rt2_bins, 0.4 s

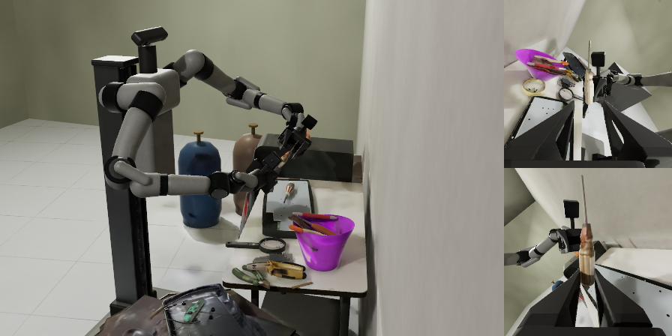R 448 -22 211, 31 94 9, 77 -20 -61, 21. L 467 41 245, 0 -98 -18, -82 -11 56, 46. Camera 939 -1664 833, -31 89 -34, 94 33 0

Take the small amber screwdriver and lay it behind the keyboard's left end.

0 128 128 128 128 128 128 255 129 122 127 125 129 128 124
